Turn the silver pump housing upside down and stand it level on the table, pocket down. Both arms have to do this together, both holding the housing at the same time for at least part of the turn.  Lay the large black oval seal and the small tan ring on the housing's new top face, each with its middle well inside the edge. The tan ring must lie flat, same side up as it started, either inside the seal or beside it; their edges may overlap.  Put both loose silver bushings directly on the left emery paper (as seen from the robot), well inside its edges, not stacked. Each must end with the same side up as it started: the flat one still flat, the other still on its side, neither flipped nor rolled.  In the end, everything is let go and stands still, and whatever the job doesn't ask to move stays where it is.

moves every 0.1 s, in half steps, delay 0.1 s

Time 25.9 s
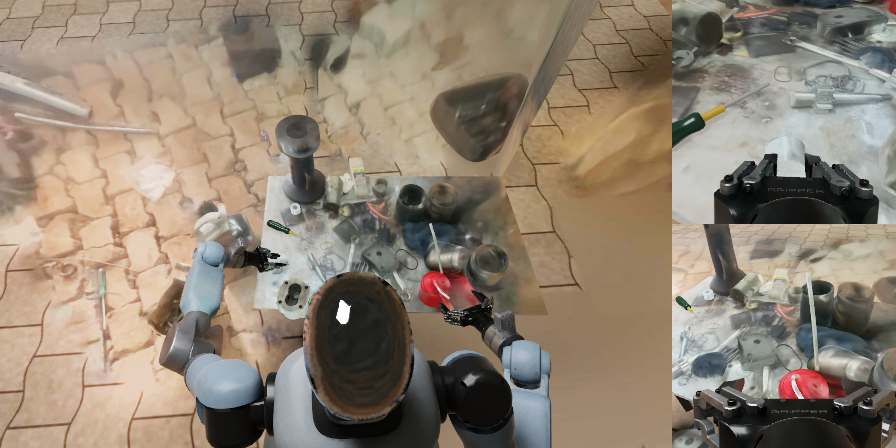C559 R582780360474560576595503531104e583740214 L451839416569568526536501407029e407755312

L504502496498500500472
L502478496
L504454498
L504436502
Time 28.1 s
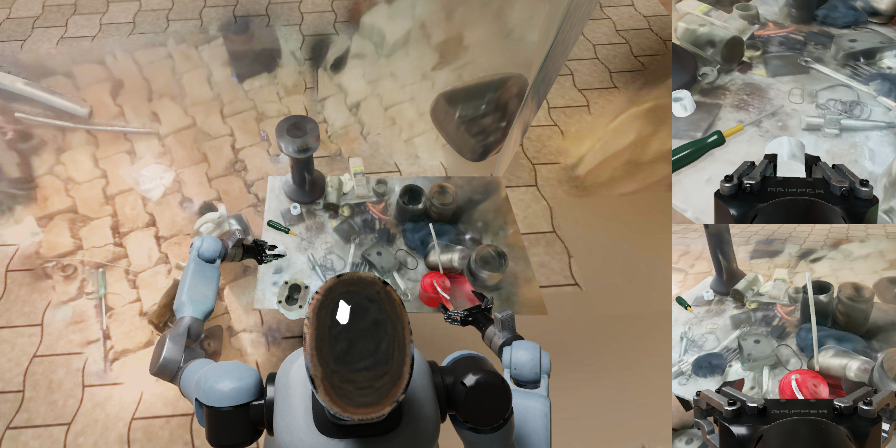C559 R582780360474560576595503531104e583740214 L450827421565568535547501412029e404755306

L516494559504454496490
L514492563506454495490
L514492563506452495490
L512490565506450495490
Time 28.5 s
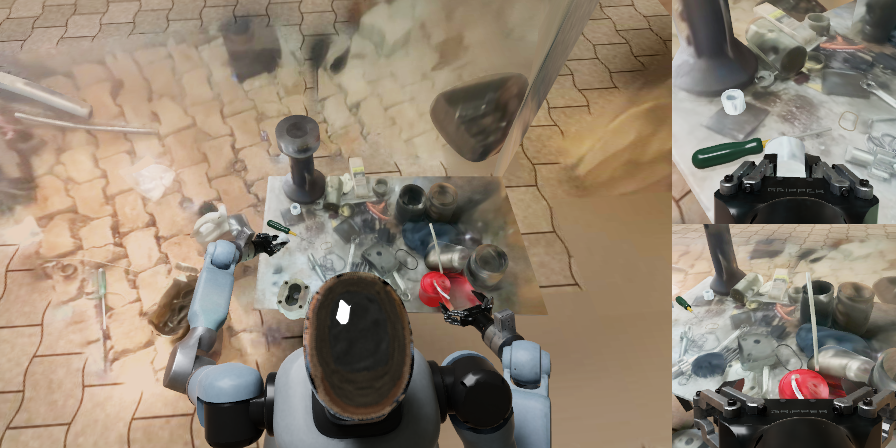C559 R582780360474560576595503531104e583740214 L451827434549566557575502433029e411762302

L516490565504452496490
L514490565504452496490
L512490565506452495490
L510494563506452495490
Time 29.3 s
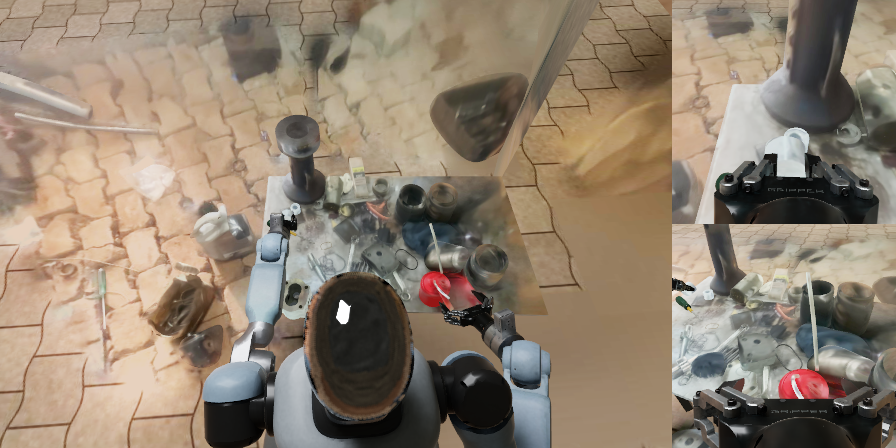C559 R582780360474560576595503531104e583740214 L453825460502561579600500497029e446771309

L510554519488486499490
L507556507488496499490
L494546501490498501490e474484527
L498536498492498499490e468486521
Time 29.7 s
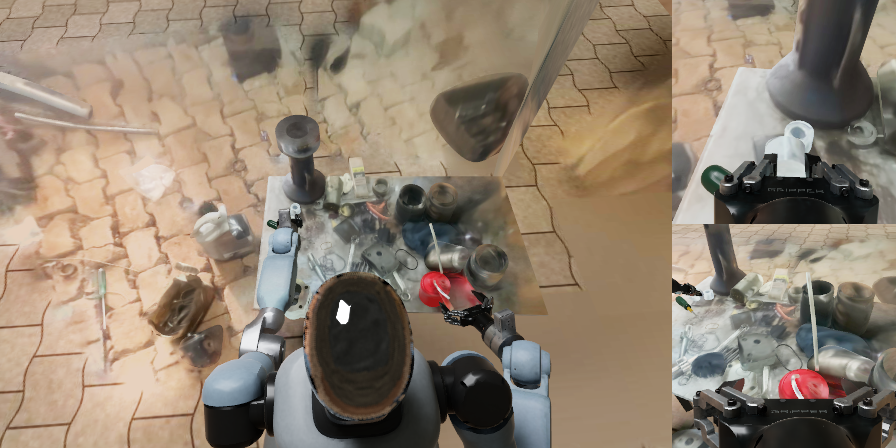C559 R582780360474560576595503531104e583740214 L454835464496566575600499507029e451767317

L494516503496502504540
L498504502500502502540
L500500500500500500534
L498500498500500500514
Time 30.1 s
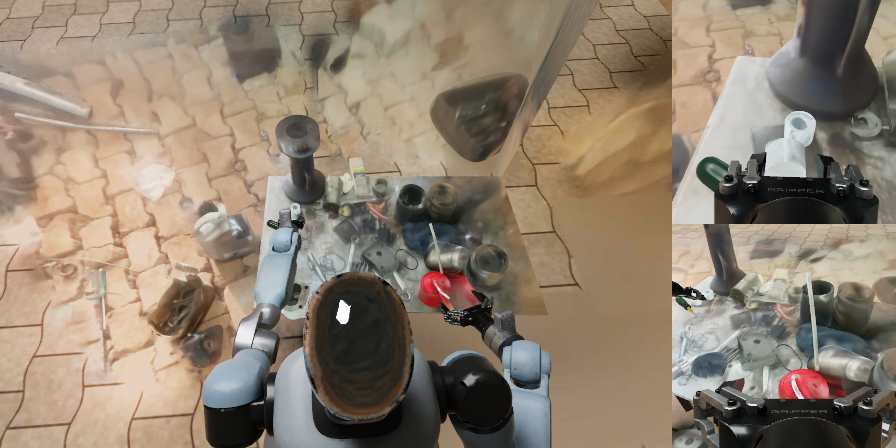C559 R582780360474560576595503531104e583740214 L454838464496568573600499507059e447766320

hold
hold
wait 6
R490502501499500506500 L501482490
R480504502497500512500 L502464478
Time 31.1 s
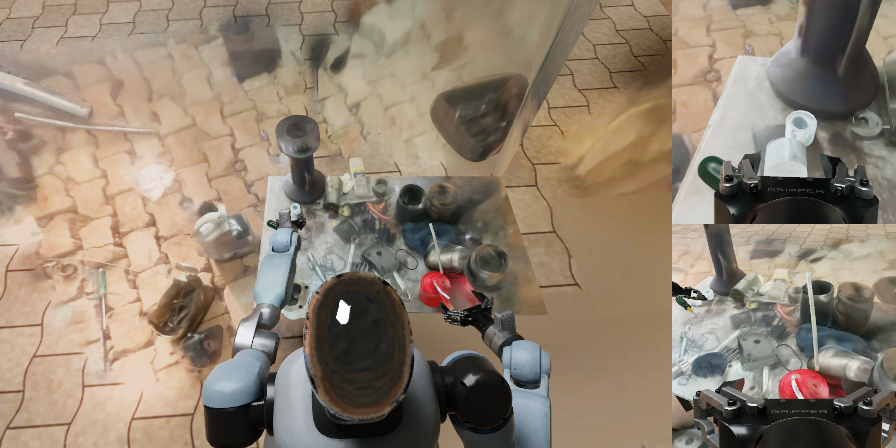C559 R582780360473560576595503531104e583740215 L454838463496568573600500506066e447767318

R470506505494500519500e535488505 L504440457
R464506506492500523500e545484506 L506426441500502500500e456524440
R454514501491498527500 L516434414498508500492e376502440
R446514503489498533500 L522446393496516504492
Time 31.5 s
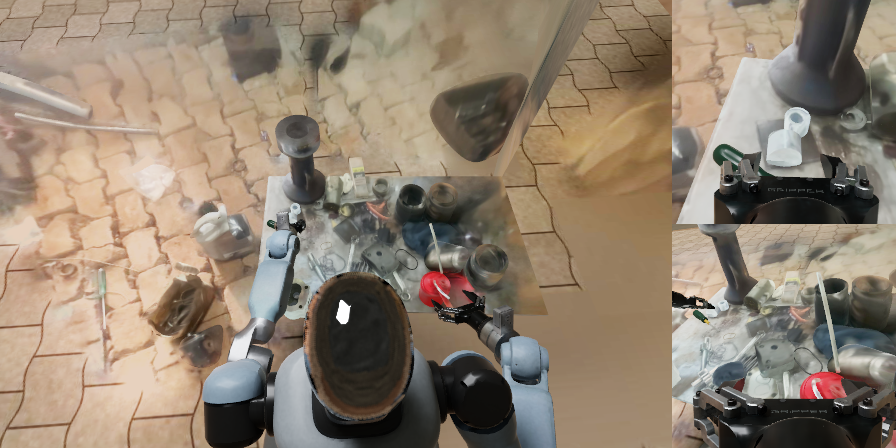C559 R575781361464558573593519531104e588740216 L454827453497569572600498507065e439769310

R438512508490498539500e528510521 L530462374483520510491
R437512510490498541500e534506521 L538462374475518507495e335404520
R436520504486498540500 L532454376467520509495e355376555
R435516508486500542500 L530456374463520510500e388370565
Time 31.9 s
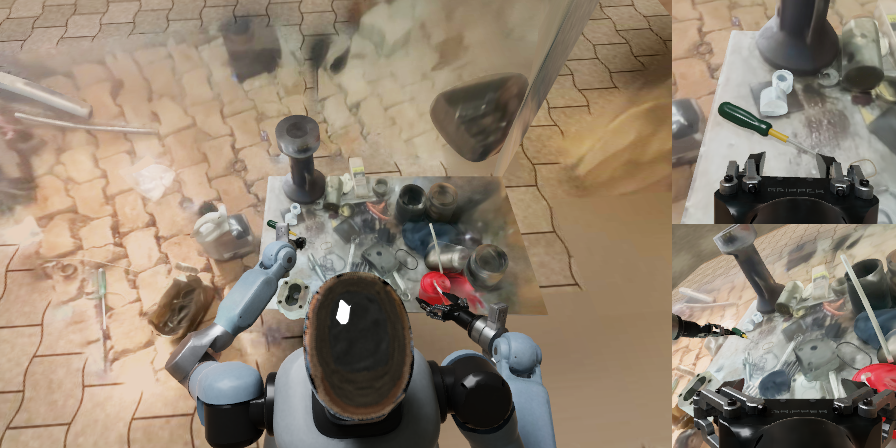C559 R562783363447551568583547529104e592742220 L459821427502580560600499497056e408757307

R435514508488498541500e529510525 L526454379461518512500
R436516506488498541500e525512526 L523454385459516512500
R437518508486498540500 L525456387459516508500e471378577
R435518508486498542500 L517458392459516510500e483380574
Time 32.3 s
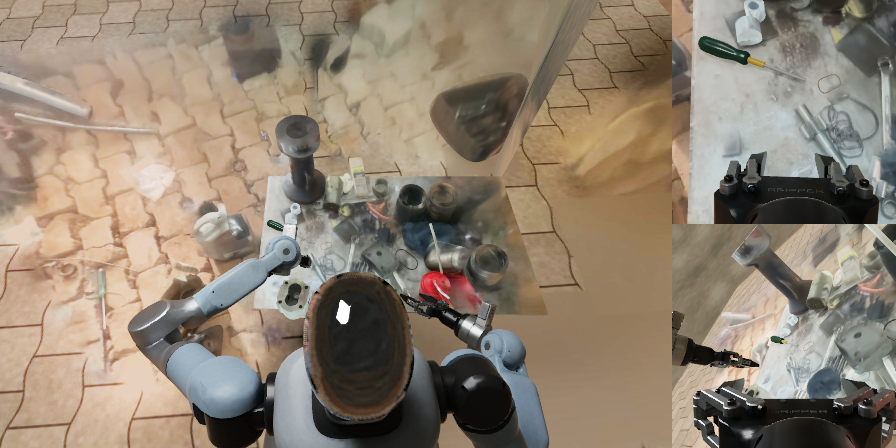C559 R548785364433538563564573525104e596745225 L466814399504595530599501486054e393734320

R439514510488500539500 L511468404463514510500
R442516508489500535500e512516525 L512476416467512509500
R450512507491500529500e525508526 L507504447478508506500
R458516502490498525500 L504526480492506505500e512472525
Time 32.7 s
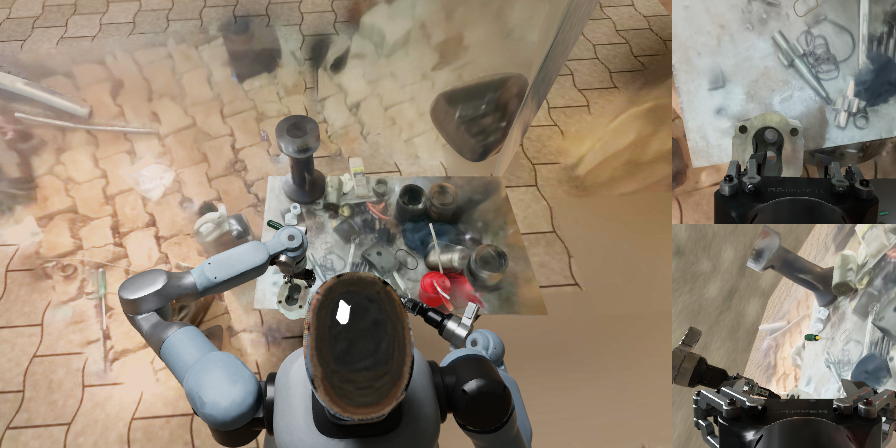C559 R535786366424523561541589519104e596750231 L469810378501600503597500477054e392716331

R468510501494498521500 L495522492
R476508504496500517500e524500520 L496506500
R486504503497500508500e530492515 L499498506e503476510
R494508499 L498500504e503478510
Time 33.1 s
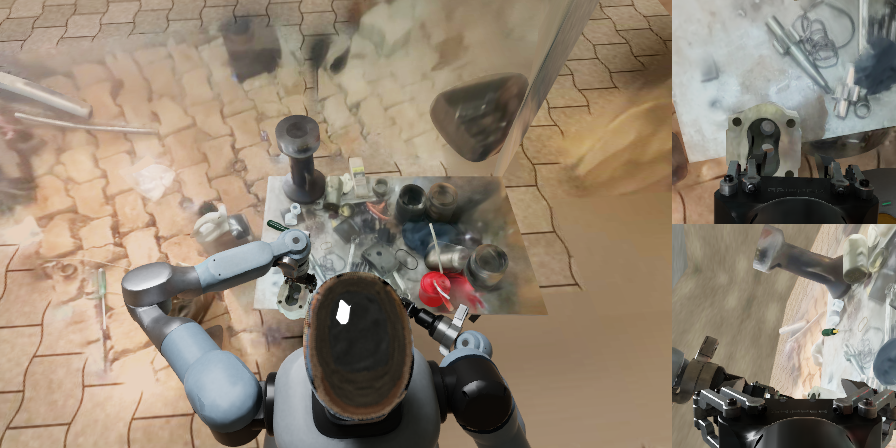C559 R529787367421514560529595515104e599752234 L470813375499600500597501476054e393713334

R500502500 L496498504
hold
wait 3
L500516504
L502532502
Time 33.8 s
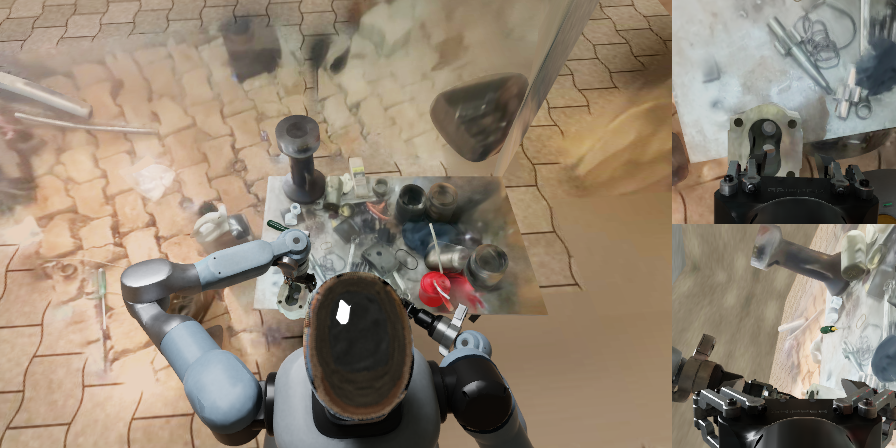C559 R529788367421515559529595515104e600751235 L469813376499600501597501476054e394710335

L498550498e511498513
L498558498e516496517
L492558503
L494558501
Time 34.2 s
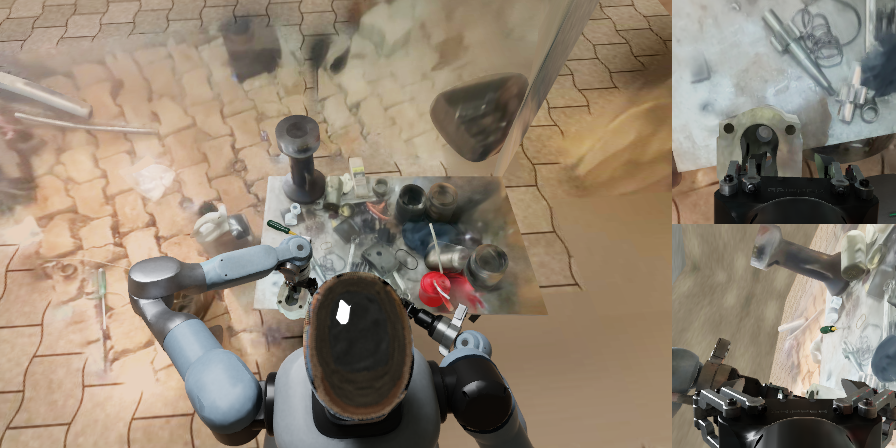C559 R529788367421515559529595515104e600751235 L470822376499600501597501475054e396711337

L498550496
L498538498e516490517
L498520500498498500460e512480517
L492504505500500502460
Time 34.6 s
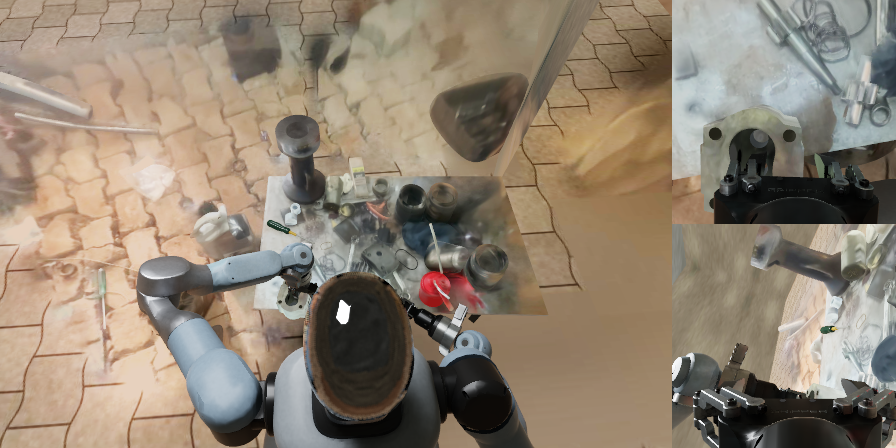C559 R529788367421515559528595515104e600751235 L470831375500600500597500476048e398713339

L496500504500500500460
L498500502500500500476
L498500502500500500477
L498500502500500500477
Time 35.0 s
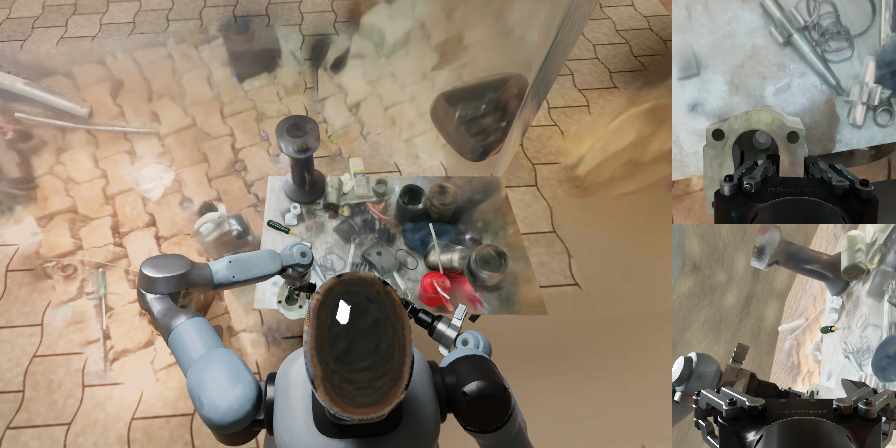C559 R529788367421515559528595515104e601751235 L469831376499600500597501476024e399712340

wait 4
R492500503500500502500 L498484504
R484500506499500506500 L499466506
R475502509497500510500e526500524 L499440514
R471504509495500513500e535498533 L506420523504500498490e491436509
R465512508495498513500 L513400533504496483490e471426491
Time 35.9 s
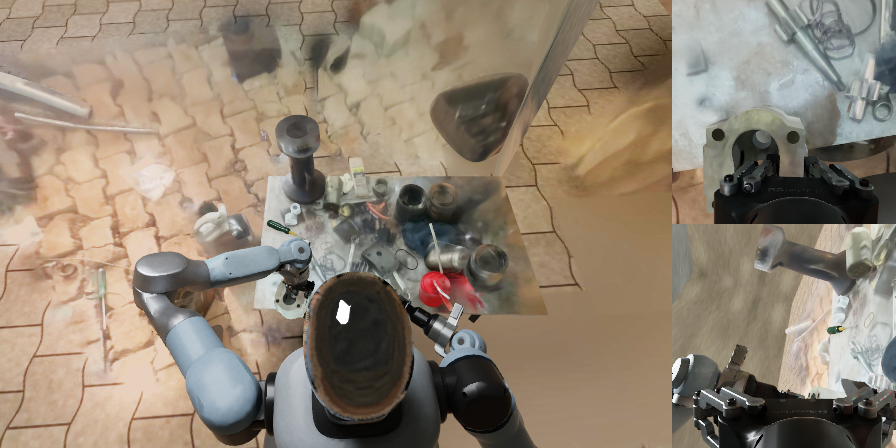C559 R525788368420511559523596514104e602752238 L468825375499600498597500477024e397708339

R459510512495498515500 L511390535503494472490
R454508519494500519500e504522540 L507402533500492464490
R450506521494500523500e509522547 L515414533500490458490
R441514518492498523500 L513426529498490456490e488380483
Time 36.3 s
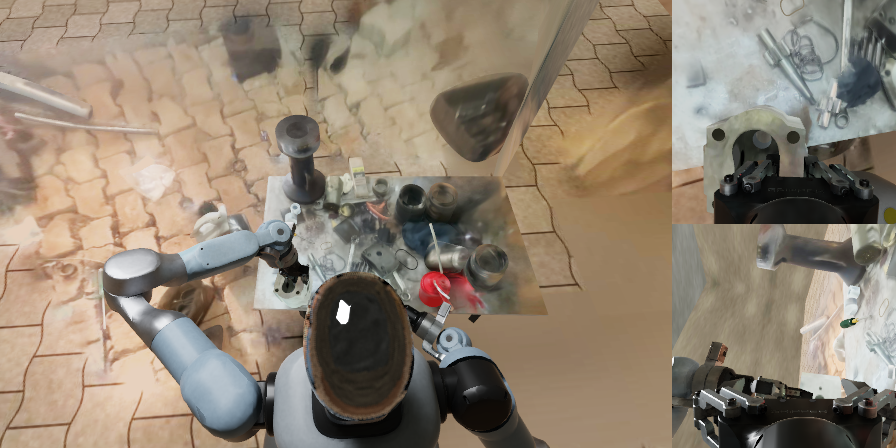C559 R517789371419502559510599510104e602756245 L472807379522598497596478482024e390694334

R438514522492498525500 L501434530498490458490e499388486
R436510524493498527500e475538549 L493436535500488462490
R438512526490500525500e479532552 L497438534498488460490
R440514520492498523500 L505438528498488456490e507452493
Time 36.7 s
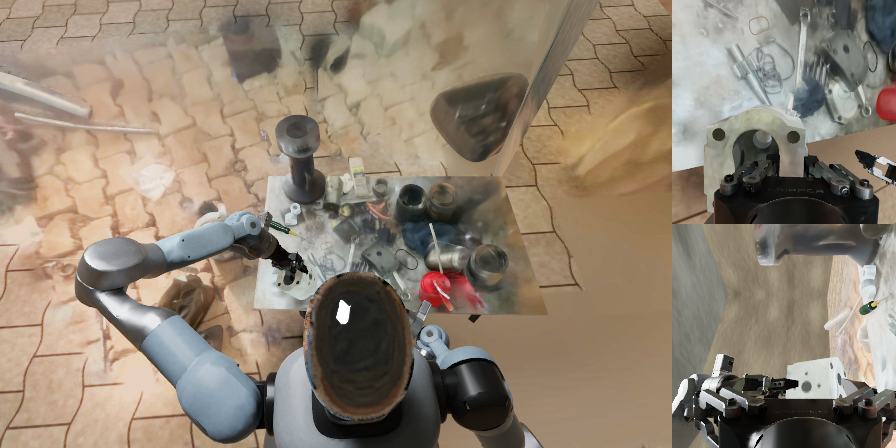C559 R505790376419490558491600505104e597763254 L474795383551586497585449490024e388676331

R441510518494498523500 L503440528498488458490
R452512519494500519500 L503442530498488460490
R457510516494500517500e486518542 L507442527498488458490e502498504
R463508514495500515500e498512544 L508452523498490462490e505502508
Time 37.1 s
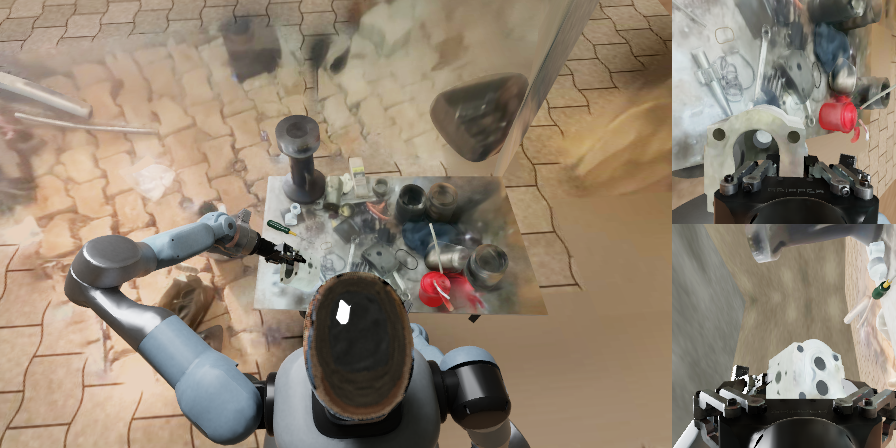C559 R494792380421480559476597500104e590769261 L475785387575567499567425497024e388672329

R467510509497498510500 L506458520499492470490
R473508507495500511500 L508464519500494476490
R477506506497500508500 L512464515500496478490e511500513
R486504503e508502523 L514468515501498486490e514490515
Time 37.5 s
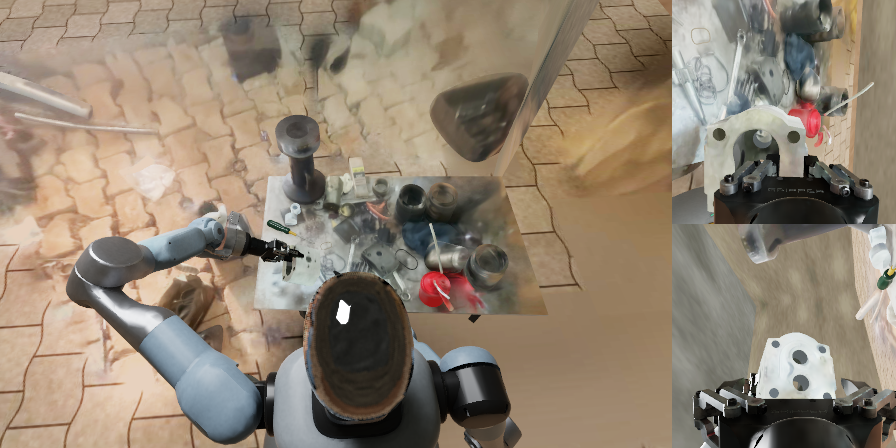C559 R488793382423475559468595498104e588772267 L475780389585552502552415502024e388674330

R496502500e518498518 L511478513501498494490
L509480511501498494490
L511478511501498494490
L513476509501498494490
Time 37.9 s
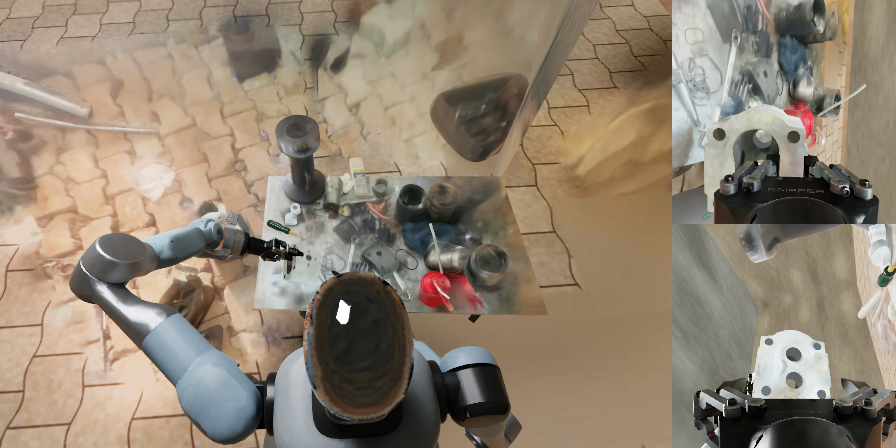C559 R487793383423475559467594497104e589772269 L475779390586551502550414502024e389673331

L513476509501498494490
L513478509501498494490
L513478509501498494490
L513478509503498494490
L513478509503498494490
L513478509501500494490
L513478509
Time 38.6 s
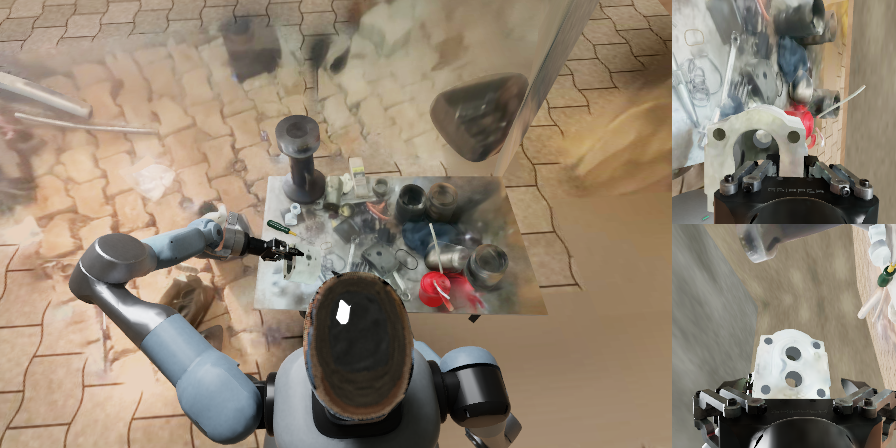C559 R487793383423475559467594497104e589772269 L475779390586550502550414502024e389673331

L513478509501500494490
L515476509501498494490
L515476509501498494490
L515476509501500494490
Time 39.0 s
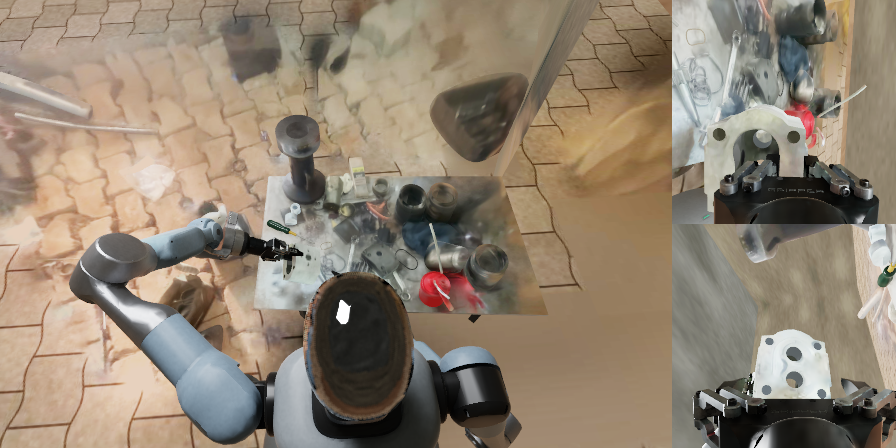C559 R487793383423475559467594497104e589772269 L475779390586551502550414503024e389673331

L513476509503500494490
R485494508498500504500 L515478509503500494490
R469490515497498508500 L517478506501498494490
R466488519497498506500 L519478506501498494490e522476518
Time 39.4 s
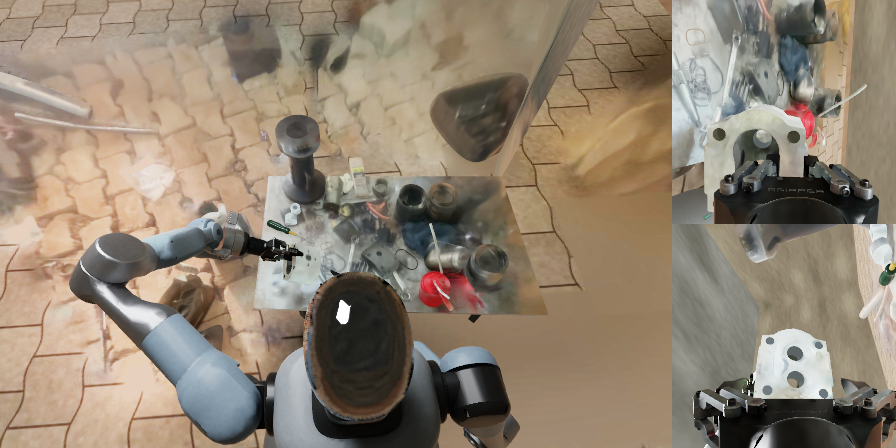C559 R485792383424473559465593497104e588772270 L475779390586551502551414502024e390673332

R474490521e501504532 L520478504501500494490e530470523
R481492516e513500533 L519480504501500494490
R485494510 L517480506501498494490
R486508505 L517480506501498494490e524480516
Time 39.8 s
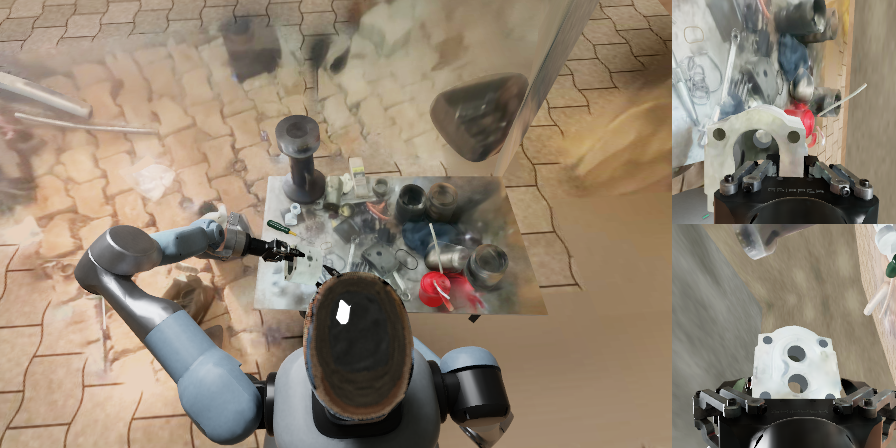C559 R480790386424472559463593495104e586773275 L476780389586551502550414503024e394670335

R484520504 L519480504501500494490e530476521
R483512508500500502500 L518482502
R485500514e499502528 L517482504501498494490
R483488516499500510500e493504535 L521478506501498494490
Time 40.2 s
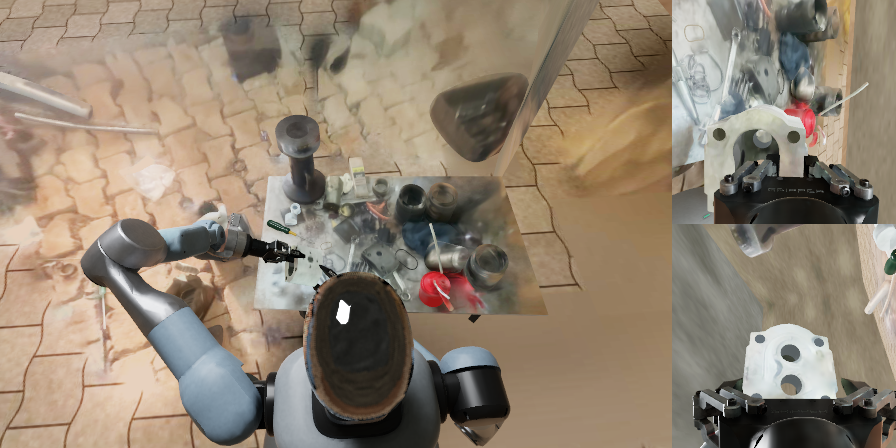C559 R477791387425471559462592496104e583774277 L476780389586551502551414503024e397668338

R483486514500500520500 L521480506501498494490e524482516
R481490512500500516500 L519480506503500494490e530482519
R485496514499500510500 L517482504
R495498511e502500524 L515482505
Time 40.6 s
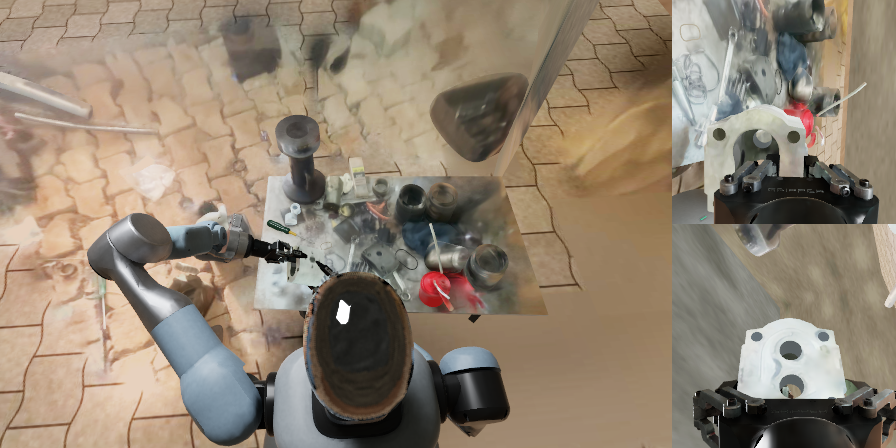C559 R473788389428463559452587496104e580775282 L478780388586550502550414502024e400666340

R499502506e510498519 L515480507501498494490
R500504502500498498460 L515480507501498494490
R502502502500500498460 L513480507
R500504502500500498460 L515478507
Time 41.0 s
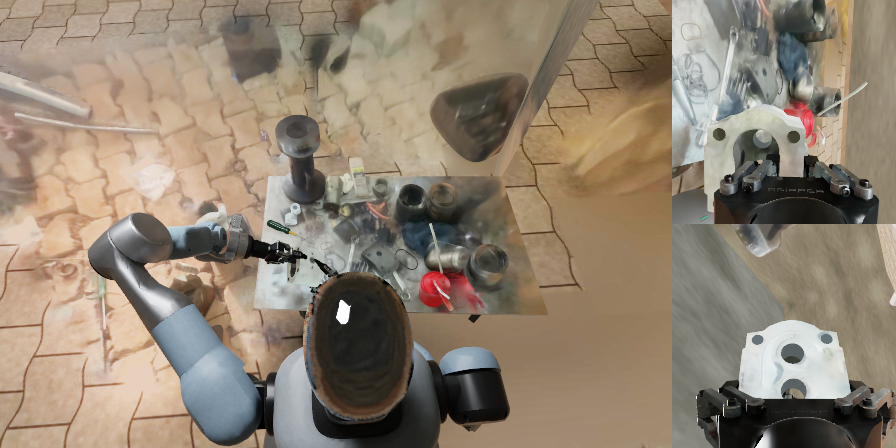C559 R473787390429462559450586496100e580775285 L478781388586550502550414502024e401666340

R500504502500500498460 L513478507
R500504502500500498460 L513480507
R500504502500498496490 L513478507501498492490
R500504502501496492490 L511478507503496488490
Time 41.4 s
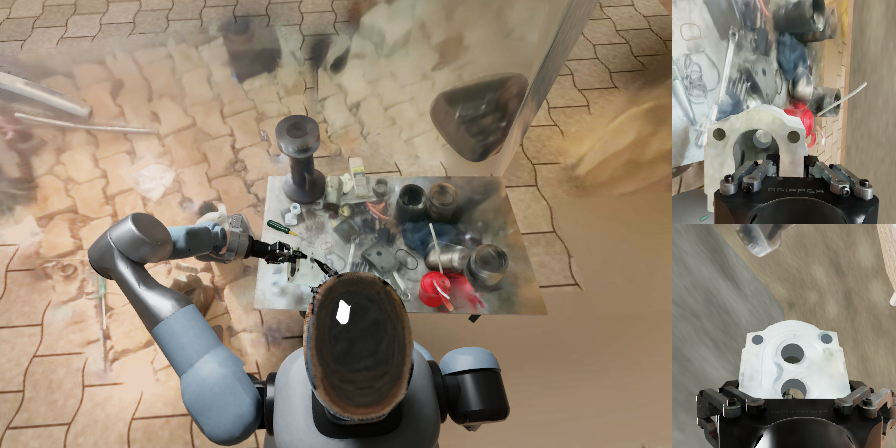C559 R473787390429462559450587496100e580775285 L478780388587550502550413502024e400666340

R500504502503494486490 L509476507504494481490
R502502502504494483490 L509476507504492480490e494516501
R504500504504492481490e545484526 L509474507506492477490e490522499
R502502504506490477490e549482527 L507474507505490473490
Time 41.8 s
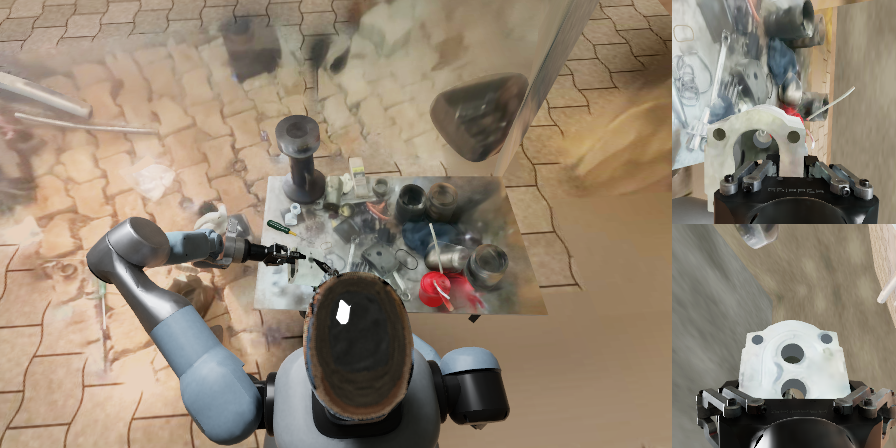C559 R473787390424467555458591495100e585774286 L477780388590543507542410502024e398670339

R502500504507488473490 L503474506507488469490
R504500504507488471490 L503474506509486467490
R504500504509486467490 L503474506510484463490
R505498506509484465490 L501474506510484459490
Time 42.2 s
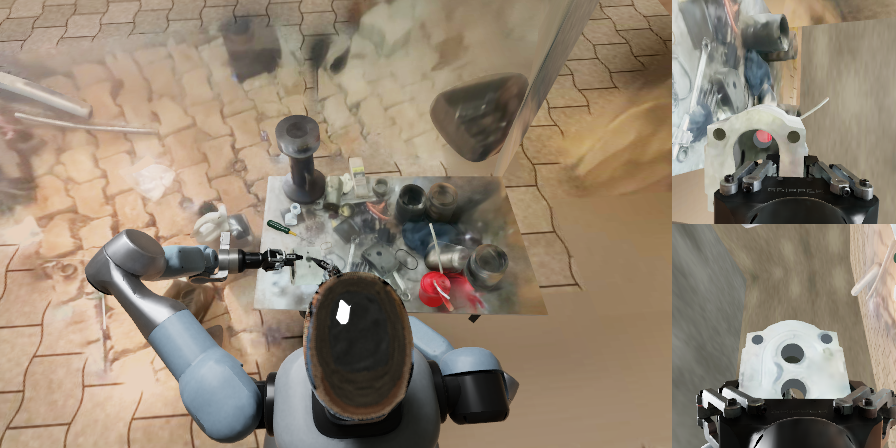C559 R472786390414480547475597497100e594770291 L476778388595525516525403501024e393679337

R507498505510484463490 L501474506510484457490
R506496503510484463490 L500474504510484459490e464594461
R504496504511486465490 L498474504510484461490e463594453
R503496506511486467490 L496474504510484461490
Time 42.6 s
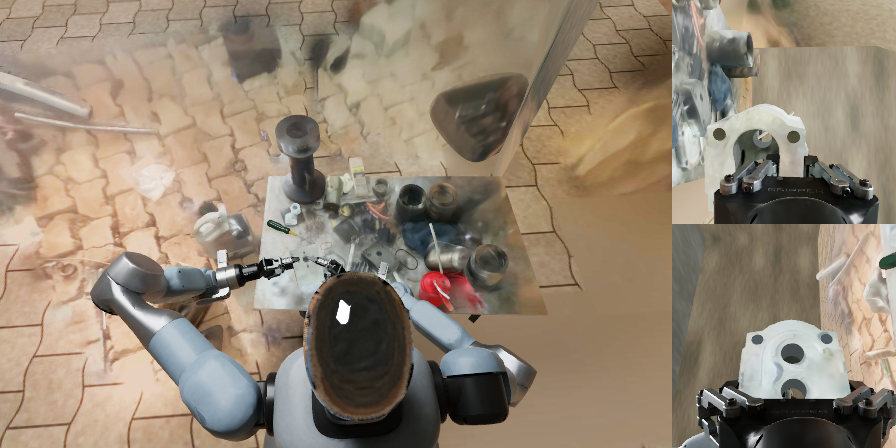C559 R473786390407500536501600501100e604764298 L474778388596500528501400497024e388696332

R505496506509488471490e533464547 L499476506509486465490
R505496506507488473490e531464547 L499476506509486467490e495572474
R505496506506490477490 L501476506507488471490e492566465
R502496504506492481490 L496476504508490475490
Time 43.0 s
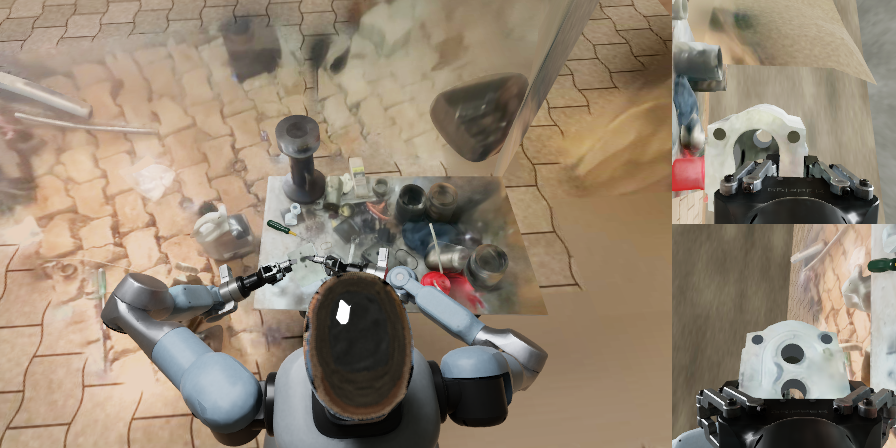C559 R473786390405517528520598507100e609758306 L473777387591480537482402491024e387711327

R502498504507494485490 L498476504508494479490
R505498506505496487490e519470534 L501476506506494481490e495542470
R505498506503498494490e517474528 L501474506505496485490
R502498504 L501474508503498492490
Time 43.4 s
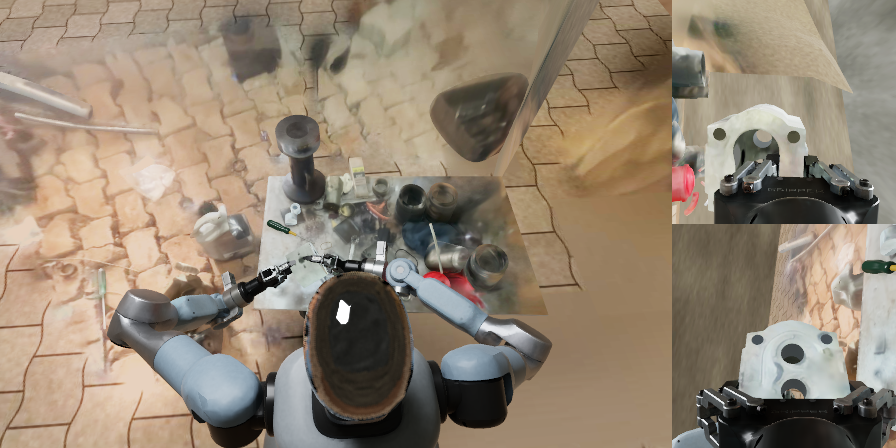C559 R473786390406525524529595511100e612754310 L472777387587471540473404488024e386719322

R503498506 L501474508503500494490
R503498506 L501474508503500494490
R503498506 L501474508503498494490
R503498506 L501474508503498494490
R503498506 L501474508503498494490
R503500506 L501474508503500494490
R502500504 L501476508503500494490
